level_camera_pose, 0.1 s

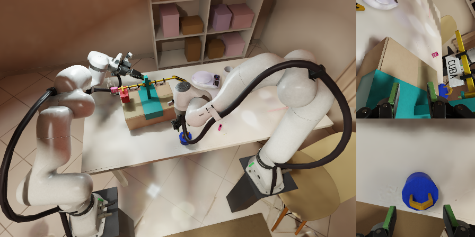R 30 946 622, 2 100 3, 87 -3 50, 63. L -221 861 948, 90 42 -10, 28 -75 -60, 38. Camera 1084, 0 81 59, 100 0 0
R508737405502600503587497550063 L445715487590542490528425440038

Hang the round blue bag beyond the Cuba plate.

R510740403500600501586500551064 L445715487590541490528425440038
